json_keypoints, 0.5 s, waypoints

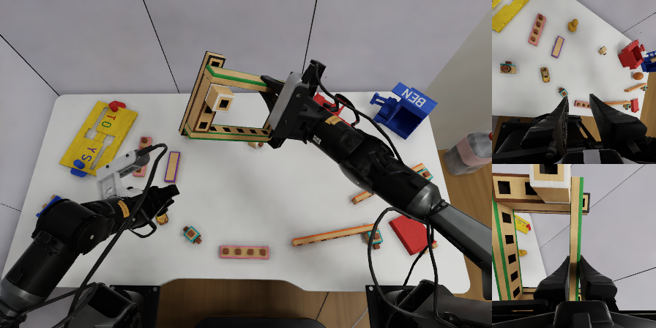R 366 -12 390, 75 65 -12, 48 -42 77, 15. L 194 208 242, 40 -23 -89, 33 -87 37, 38. Camera 12 8 854, 40 3 -92, 0 -100 -4
{"right": {"points": [276.2, -89.4, 404.0, 357.8, -4.1, 376.1, 375.0, -18.9, 403.3]}, "left": {"points": [146.2, 235.6, 348.3, 203.7, 183.1, 252.5, 184.9, 233.5, 231.1]}}

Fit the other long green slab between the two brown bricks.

{"right": {"points": [325.5, -65.4, 361.6, 399.5, -0.3, 292.4, 413.7, -5.8, 305.3]}, "left": {"points": [145.6, 235.7, 348.3, 203.2, 183.0, 252.6, 184.4, 233.5, 231.1]}}
